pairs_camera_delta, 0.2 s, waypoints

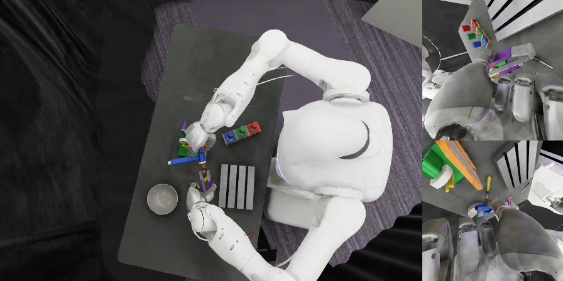R -43 41 1211, 4 37 93, 99 -17 3, 13, tips -47 -78 195, -46 -99 193, -28 -72 101, -7 -73 95, 13 -82 86. L -16 187 1233, 45 -24 86, -88 6 48, 42, tips -51 65 197, -50 119 197, -26 75 101, -7 77 96, 12 80 85. Camera 1402, 0 -21 -98

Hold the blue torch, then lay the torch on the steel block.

R: position x=+0 y=+0 z=+0 grip=-13 index index_x=+0 index_y=+0 index_z=+0 middle middle_x=+0 middle_y=+0 middle_z=+0 | L: position x=-2 y=-9 z=-2 grip=-2 index index_x=+0 index_y=+0 index_z=+0 middle middle_x=+0 middle_y=+0 middle_z=+0
